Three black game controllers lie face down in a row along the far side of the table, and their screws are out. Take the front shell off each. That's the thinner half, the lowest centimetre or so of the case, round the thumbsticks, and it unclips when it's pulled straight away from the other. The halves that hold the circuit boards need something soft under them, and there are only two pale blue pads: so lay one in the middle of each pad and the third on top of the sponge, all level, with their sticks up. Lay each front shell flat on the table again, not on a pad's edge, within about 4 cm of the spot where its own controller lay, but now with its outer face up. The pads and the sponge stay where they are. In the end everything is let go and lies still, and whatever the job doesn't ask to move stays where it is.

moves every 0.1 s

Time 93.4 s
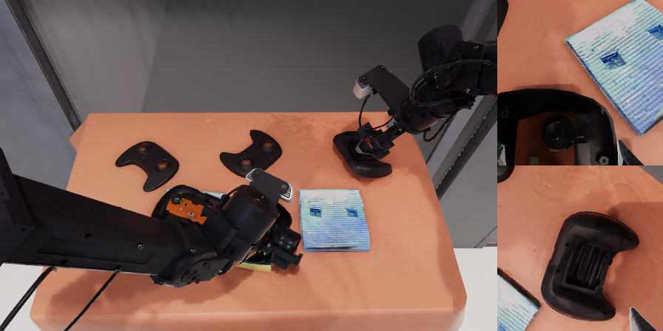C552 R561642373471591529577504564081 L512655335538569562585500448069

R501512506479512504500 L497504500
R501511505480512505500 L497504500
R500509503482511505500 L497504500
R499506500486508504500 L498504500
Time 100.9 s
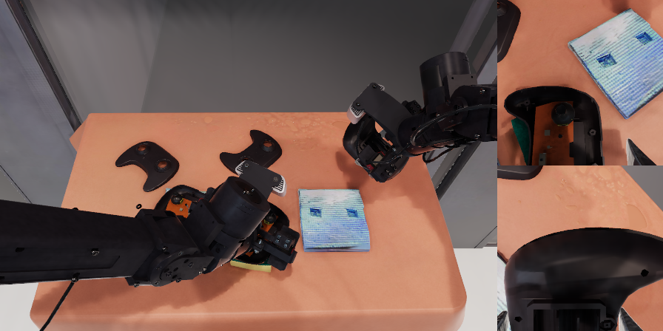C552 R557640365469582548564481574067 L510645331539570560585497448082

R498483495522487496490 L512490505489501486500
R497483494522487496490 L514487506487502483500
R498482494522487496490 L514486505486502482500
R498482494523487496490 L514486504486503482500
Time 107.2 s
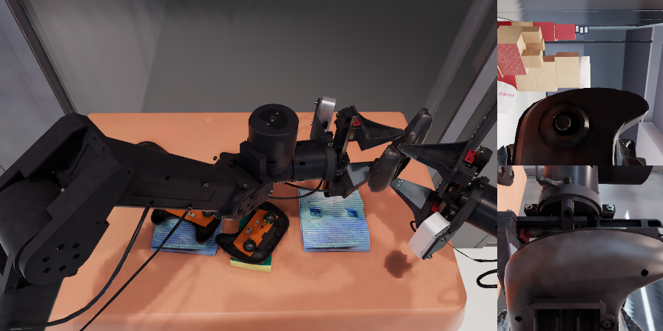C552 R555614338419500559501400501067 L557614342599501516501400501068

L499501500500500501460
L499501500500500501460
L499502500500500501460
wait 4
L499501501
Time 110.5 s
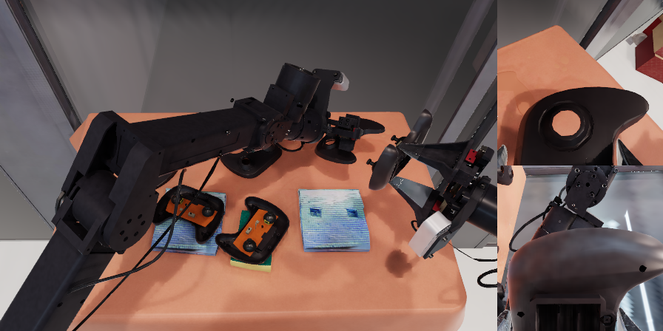C552 R555614338419500559501400501065 L550645381571555543567463436068

L512512514518499513490
L512511513518499513490
L512512513517500512490
L512513513516500511490
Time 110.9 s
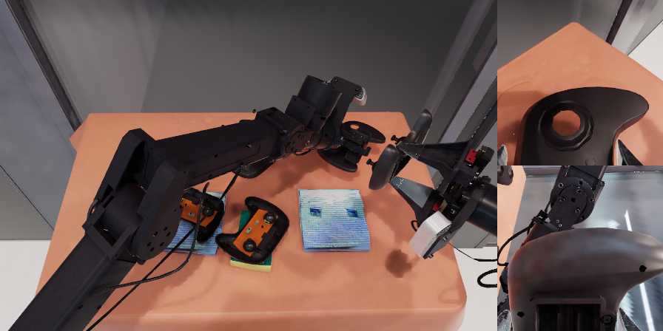C552 R555614338419500559501400501065 L553651384562558552571487431068

L510515511512499507490
L508514508507499503490
L507509506505499500490
L506502506504499498490
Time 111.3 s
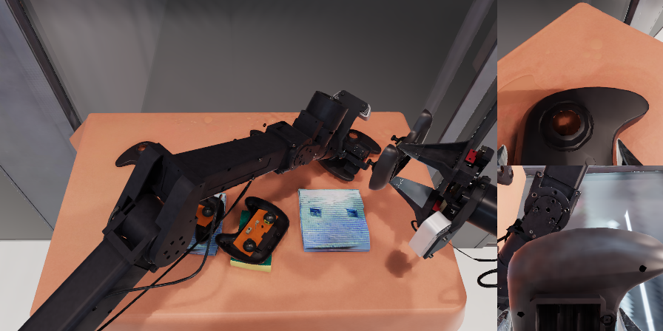C552 R555614338419500559501400501065 L554661387556560557571500430068

L507499505503499497490
L508498504503500496490
L507499504503500496490
L506499504503500496490
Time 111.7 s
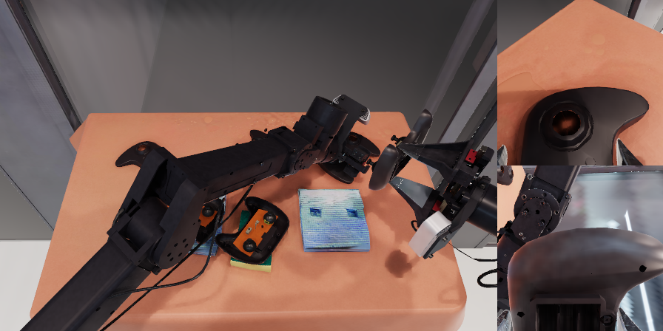C552 R555614338419500559501400501065 L554664387556560558571501430068

L506499503502499496490
L506498503502499496490
L505499503502499497490
L505498503502499497490
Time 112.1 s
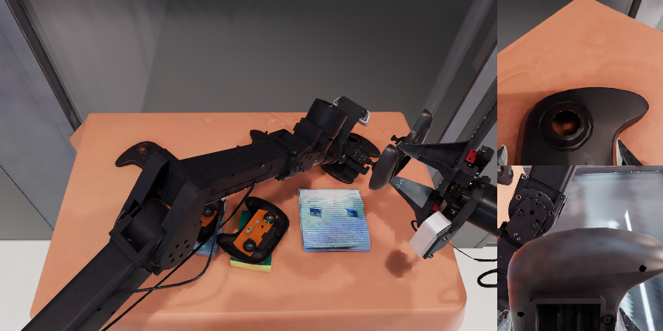C552 R555614338419500559501400501065 L555664388556559558571501430068

L505498502501499497490
L504498502501499497490
L504498501
L504497501
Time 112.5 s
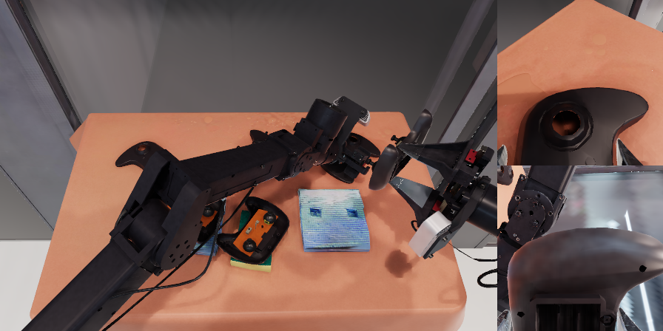C552 R555614338419500559501400501065 L555664388556558559571501430068

L504497501
L503498501
L503498500
L502498500
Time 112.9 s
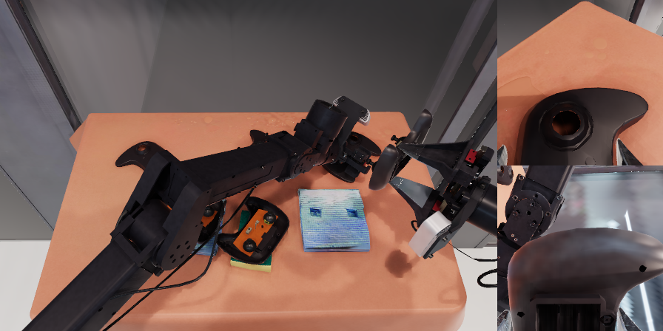C552 R555614338419500559501400501065 L555664388557557559572501431068

L502498499
L502499499
hold
hold
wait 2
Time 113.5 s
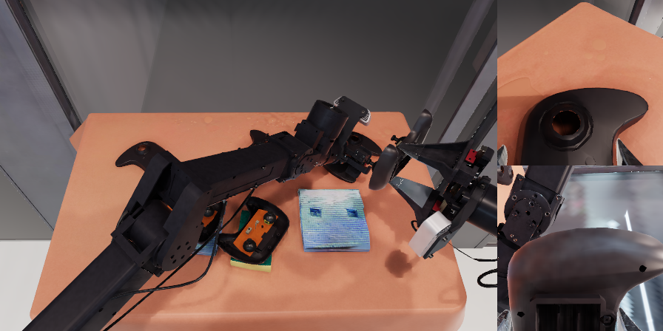C552 R555614338419500559501400501065 L556664388557557560572501431068

L500499500500501500514
L500499500500501500514
L500499500500500500512
hold
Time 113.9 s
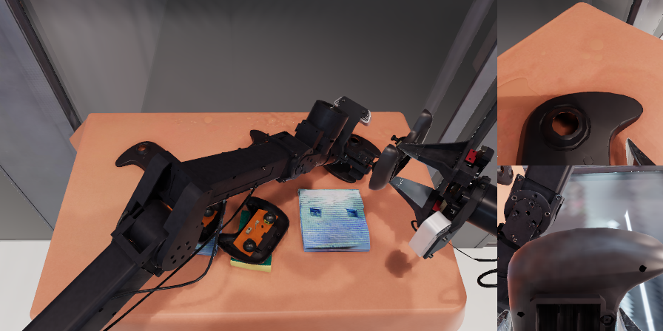C552 R555614338419500559501400501065 L556664388557557559572500430081

hold
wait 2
L497495499
L495492497
L492479494
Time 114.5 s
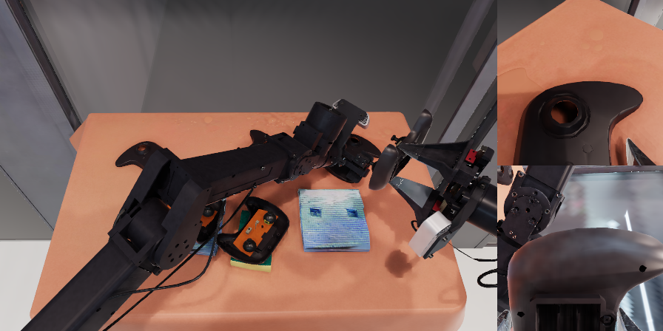C552 R555614338419500559501400501065 L554665386556559558572500430081

L490467492
L491463489498500495500
L492466486494501492500
L492474483488502489500
